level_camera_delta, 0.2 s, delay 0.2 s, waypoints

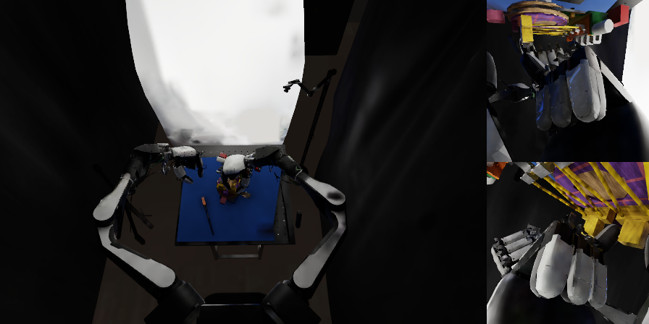R -42 1089 549, -29 55 -79, 94 -1 -35, 25, tips 47 100 66, 49 48 71, 27 75 4, 40 74 -11, 54 71 -26. L -192 1050 578, 62 29 -73, 76 0 65, 30, tips 29 -103 72, 28 -49 74, 13 -73 13, 26 -76 -3, 41 -77 -14. Camera 1206, 0 85 53, 100 0 0

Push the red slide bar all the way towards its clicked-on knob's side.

R500494500499500500507t500499500i500500500 L502506496509510506505t500501500i500499500m500500500
